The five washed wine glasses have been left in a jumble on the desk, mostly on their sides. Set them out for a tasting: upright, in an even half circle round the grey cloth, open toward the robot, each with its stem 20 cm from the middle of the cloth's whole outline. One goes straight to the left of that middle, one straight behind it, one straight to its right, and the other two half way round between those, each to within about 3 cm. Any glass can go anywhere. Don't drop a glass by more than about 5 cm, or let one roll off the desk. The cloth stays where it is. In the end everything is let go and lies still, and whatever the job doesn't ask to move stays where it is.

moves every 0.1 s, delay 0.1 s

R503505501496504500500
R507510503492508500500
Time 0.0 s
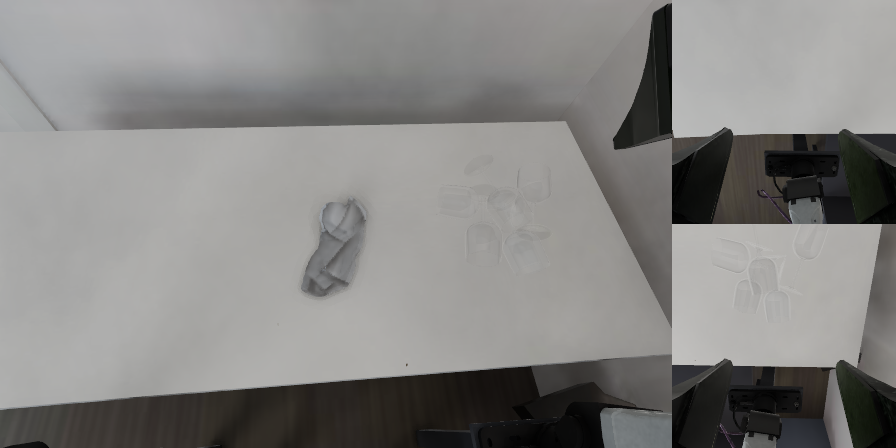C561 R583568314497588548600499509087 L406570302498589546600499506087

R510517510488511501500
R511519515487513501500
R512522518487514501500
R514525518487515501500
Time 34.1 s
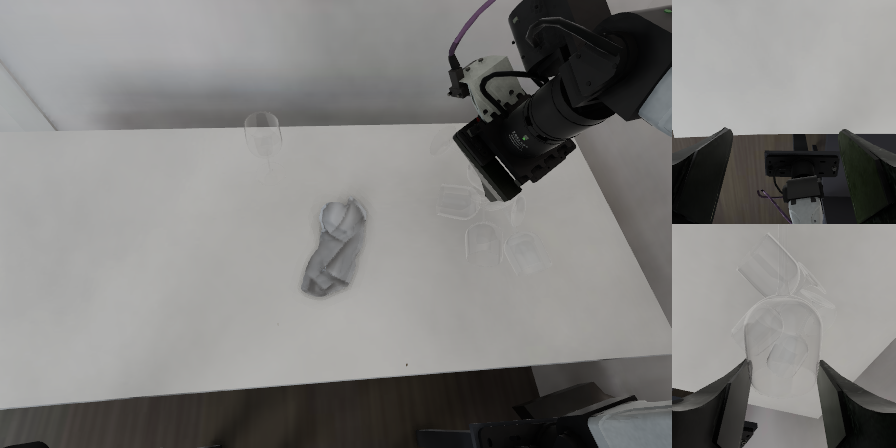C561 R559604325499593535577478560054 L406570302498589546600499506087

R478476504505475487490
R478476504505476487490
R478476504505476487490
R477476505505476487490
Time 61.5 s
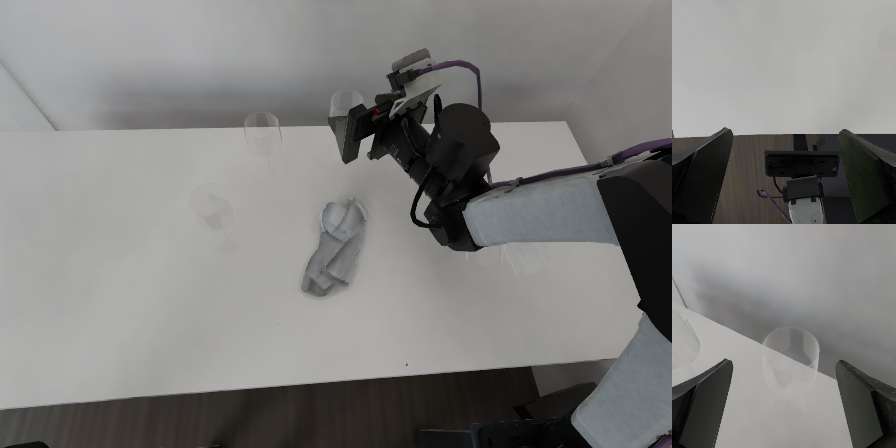C561 R512603359444496583583502556087 L406570302498589546600499506087

R537523463483498482500
R540534465481498480500
R537542469480498480500
R538544466480498481500
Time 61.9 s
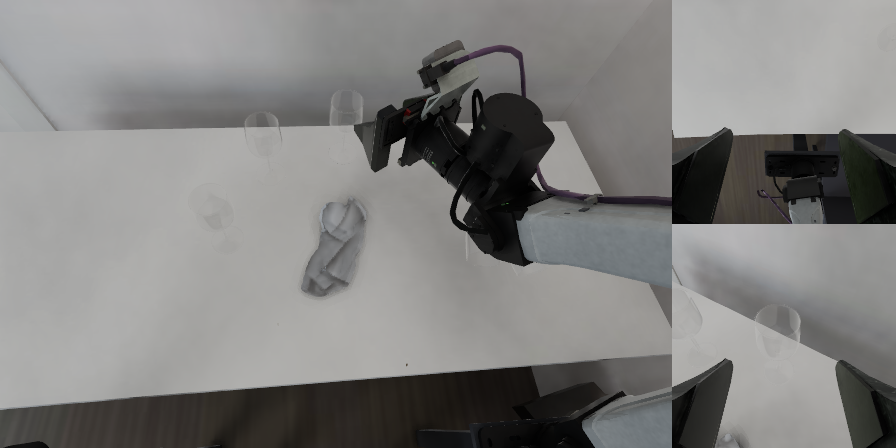C561 R521601351445508583583498555087 L406570302498589546600499506087

R538541462480497483500
R539538459481498484500
R539533456481498486500
R537534453481498487500
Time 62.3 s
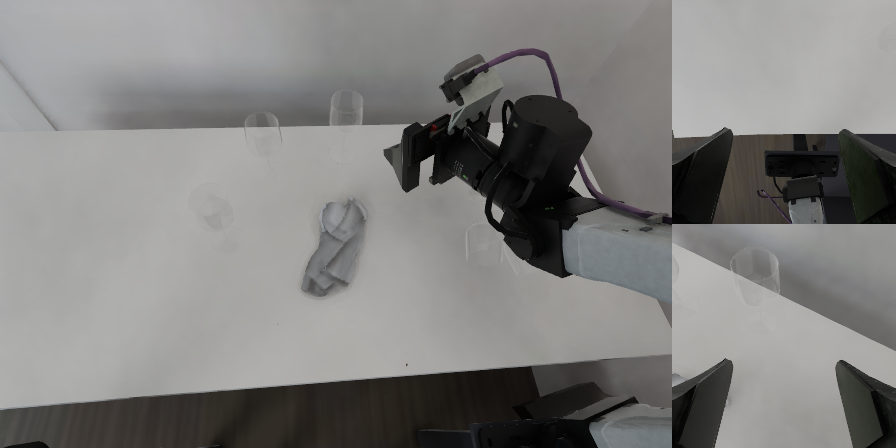C561 R532606345448525582584495554087 L406570302498589546600499506087

R538535451480498488500
R537536450480499489500
R537536449480499490500
R534535447480499491500
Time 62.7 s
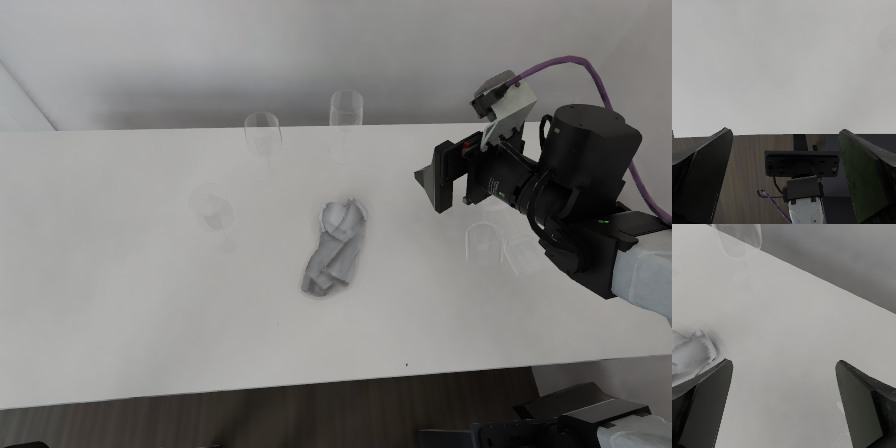C561 R544608336453537580585495552087 L406570302498589546600499506087

R534534446480499492500
R532534444480500493500
R531534444480500494500
R529534442479501495484
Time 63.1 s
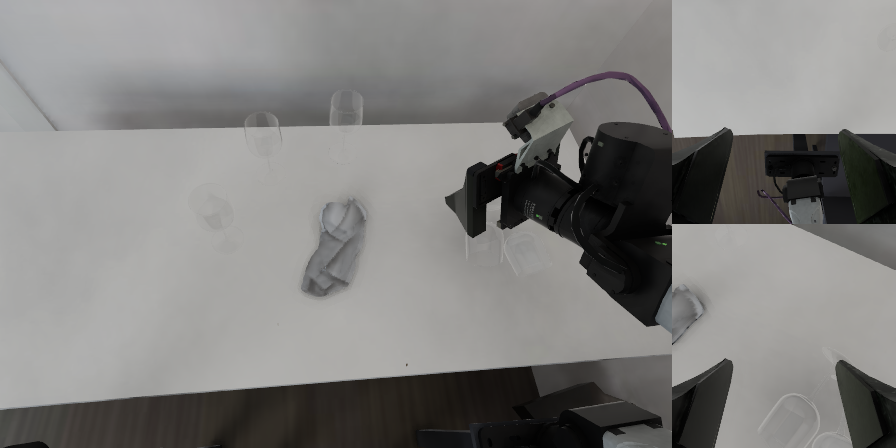C561 R555611327460547579588496548087 L406570302498589546600499506087

R528534441479502496484
R525533442479502497490
R526532441480504498500
R525530442481505499500
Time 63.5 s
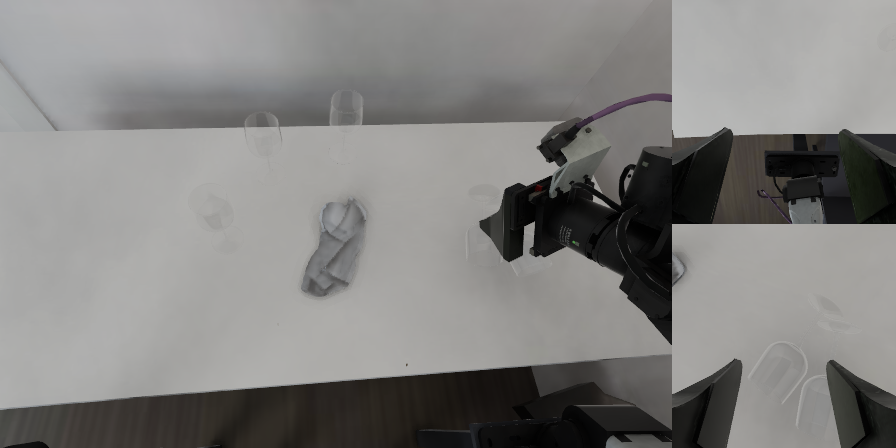C561 R565613317467555577591497541071 L406570302498589546600499506087

R521529445482505500500
R518524454486505501500
R515521462489505501500
R512518468492504501500
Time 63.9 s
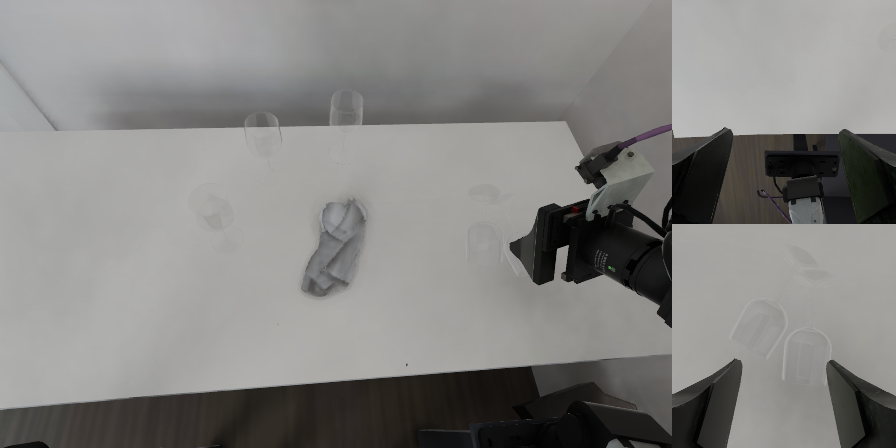C561 R575614308477560577596498530071 L406570302498589546600499506087

R506517473493502502500
R502518474492501502500
R500520474491500502500
R500520474491500502500
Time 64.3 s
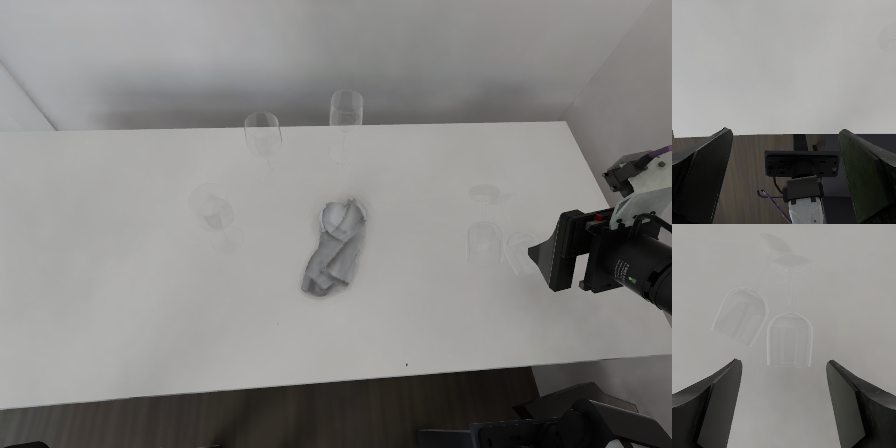C561 R580613306484559579597497522071 L406570302498589546600499506087

R499520475491500503500
R499518478492500503500
R499516480492501502500
R497515481493500502500
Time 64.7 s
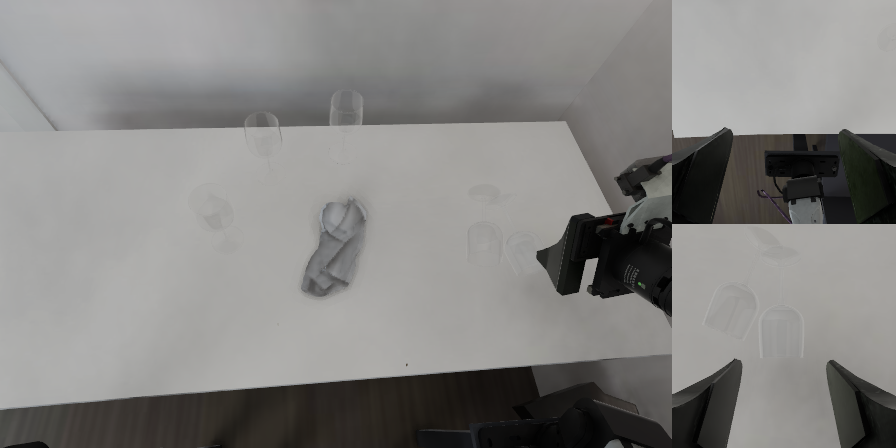C561 R583613304487560579598498518071 L406570302498589546600499506087

R495515482493499502500
R495515483493499502500
R495516483492498502500
R495517483492498502500
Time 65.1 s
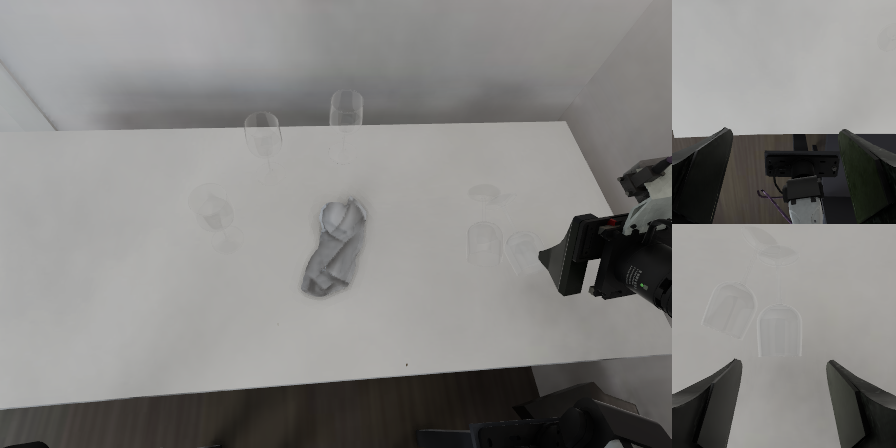C561 R583613304488559580599497517071 L406570302498589546600499506087

R494517483492498502500
R494516483493498502500
R494516483493498502500
R494516483493498502500
R494516483493498502500
R494516483493498502500
R494516483493498502500
R494516483493498502500
R494516485493498502500
R494514487493498502500
R495510492495498502500
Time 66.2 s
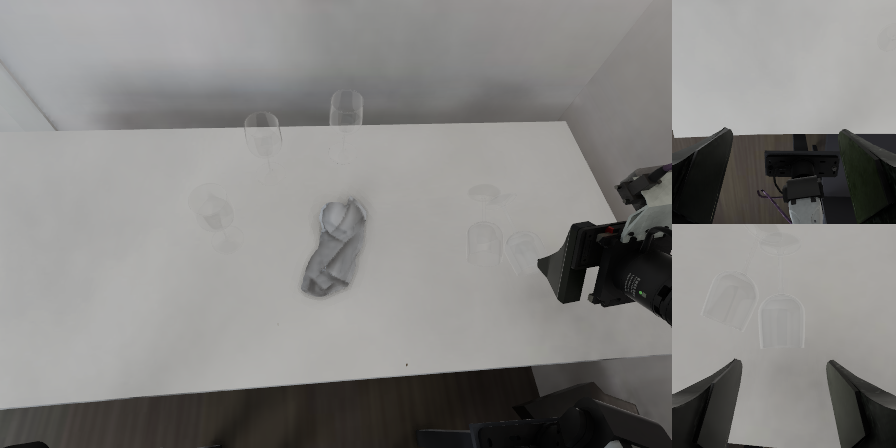C561 R583615301488562578599498517071 L406570302498589546600499506087

R496506494497498501500
R497505495497499501500
R497505496497499501500
R497505496497499501500
